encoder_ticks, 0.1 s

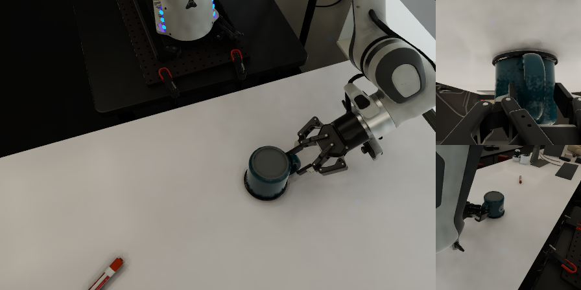R joints 43 48 -14 -103 -41 107 146, 516 95 58, 0 -86 -51, 100 0 0, 49. Camera 832 -216 825, -47 18 -86, 35 94 0
2533,2594,1892,878,1586,3263,3712,49

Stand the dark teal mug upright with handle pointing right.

2531,2591,1892,873,1587,3278,3712,48
